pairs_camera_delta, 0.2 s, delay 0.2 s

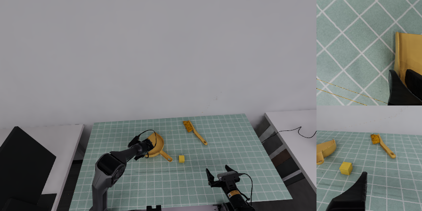R 307 332 784, -16 -43 89, 98 -14 11, 100. L -108 308 993, -21 44 87, 63 -62 47, 16. Camera 972, -3 -67 -74

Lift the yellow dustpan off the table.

R: position x=+0 y=+0 z=+0 | L: position x=-3 y=+3 z=+2 rotation rx=+0.0 ry=+0.3 rz=-0.3 grip=-3
